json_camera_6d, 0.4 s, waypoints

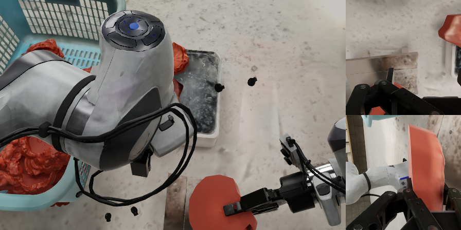R 125 204 737, -91 34 24, 36 37 86, 37. L -44 62 678, -1 46 89, 19 -87 45, 88. Camera 954, 0 -46 -89
{"right": {"position": [0.125, 0.204, 0.737], "rotation": [-0.205, -0.866, 0.456, 0.364, 0.366, 0.857], "gripper": 0.037}, "left": {"position": [-0.044, 0.062, 0.678], "rotation": [-0.982, -0.173, 0.079, 0.190, -0.871, 0.452], "gripper": 0.088}}

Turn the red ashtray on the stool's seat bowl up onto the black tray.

{"right": {"position": [0.133, 0.135, 0.730], "rotation": [-0.310, -0.950, 0.040, 0.281, -0.052, 0.958], "gripper": 0.000}, "left": {"position": [-0.099, -0.004, 0.700], "rotation": [-0.982, -0.170, 0.082, 0.189, -0.872, 0.451], "gripper": 0.088}}
